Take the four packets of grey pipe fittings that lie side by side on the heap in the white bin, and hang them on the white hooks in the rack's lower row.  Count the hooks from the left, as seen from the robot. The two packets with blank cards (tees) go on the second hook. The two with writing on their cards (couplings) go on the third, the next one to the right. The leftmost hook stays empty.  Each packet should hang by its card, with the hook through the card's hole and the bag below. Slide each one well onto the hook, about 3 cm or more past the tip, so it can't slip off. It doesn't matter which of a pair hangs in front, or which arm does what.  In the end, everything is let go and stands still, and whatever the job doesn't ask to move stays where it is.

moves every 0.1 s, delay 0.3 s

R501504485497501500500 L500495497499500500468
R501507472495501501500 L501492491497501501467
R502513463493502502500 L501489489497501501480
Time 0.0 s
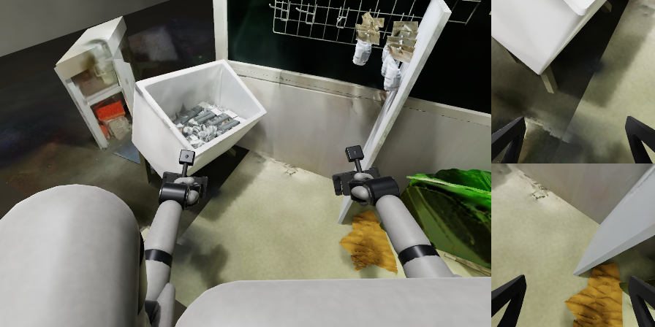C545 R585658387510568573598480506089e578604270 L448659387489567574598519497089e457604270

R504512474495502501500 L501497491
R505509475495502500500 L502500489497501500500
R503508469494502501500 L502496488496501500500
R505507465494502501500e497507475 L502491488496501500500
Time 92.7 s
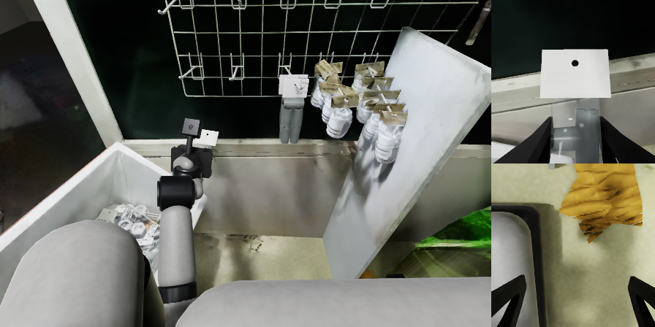C545 R592687286508599514600491502089e580600210 L468617379514545588598506482040e474612254

hold
B495501500
B490501500
B486502500
B482502500
B481502500
B481502500
B481502501
B481502500
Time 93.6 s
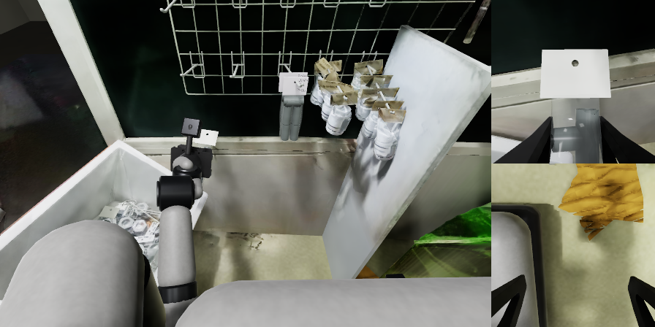C545 R592687286508599514600491502089e580600211 L468617379514545588598506482040e474612254

B481502500
B480502500
B480502500
B480502500
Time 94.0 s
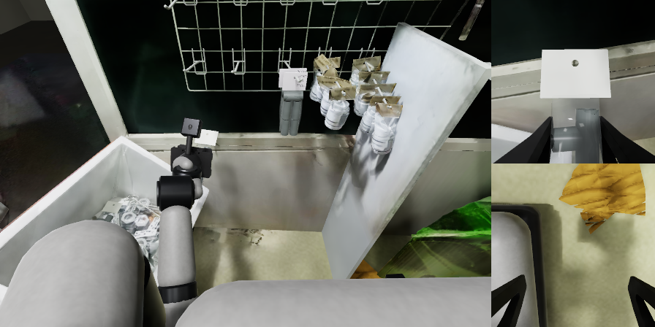C545 R592687286508599514600491502089e580600211 L468617379514545588598506482040e474612254

B481502500
B481502500
B481502500
B481502500
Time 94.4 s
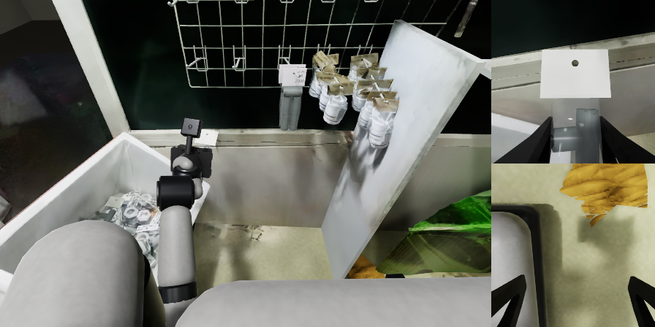C545 R592687286508599514600491502089e580600211 L468617379514545588598506482040e474612254

B481502500
B481502500
B481502500
B480502500
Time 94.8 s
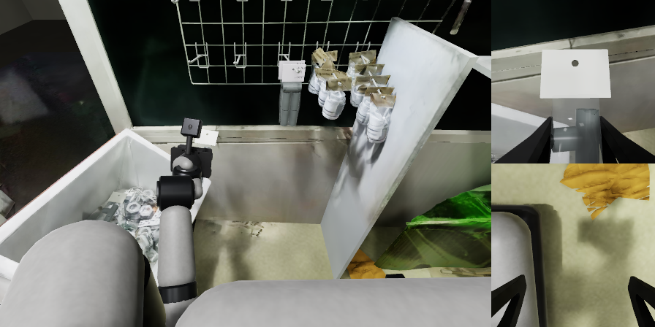C545 R592687286508599514600491502089e580600211 L468617379514545588598506482040e474612254

B480502501
B480502500
B481502500
B481502500
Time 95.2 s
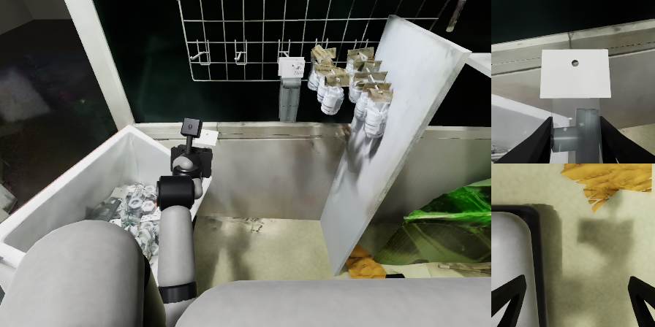C545 R592687286508599514600491502089e580600211 L468617379514545588598506482040e474612254

B481502500
B481502500
B481502500
B481502500
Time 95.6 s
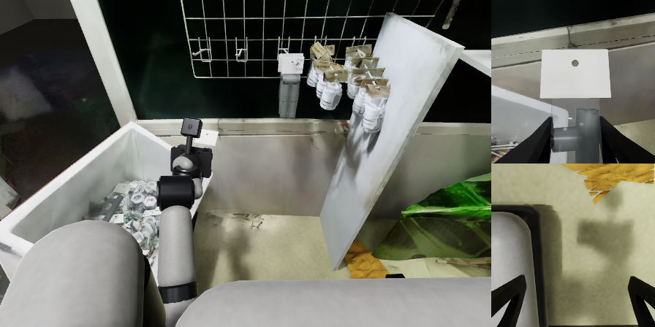C545 R592687286508599514600491502089e580600211 L468617379514545588598506482040e474612254

B480502500
B480502500
B480502500
B481502500
